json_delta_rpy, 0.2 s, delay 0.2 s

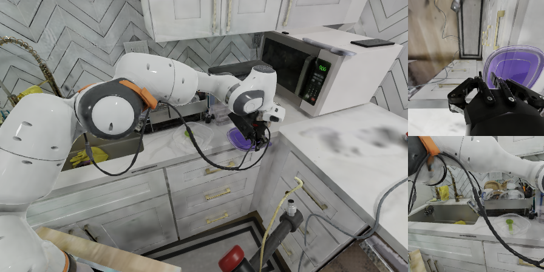R 601 -485 21, 7 -8 -99, 83 55 1, 31. Camera -42 -430 588, 74 20 -64, 26 -97 -1

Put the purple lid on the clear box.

{"arm": {"position": {"x": -0.1, "y": 0.0, "z": -0.5}, "rotation": {"roll": -0.2, "pitch": 0.2, "yaw": 0.0}, "grip": 0.00}}
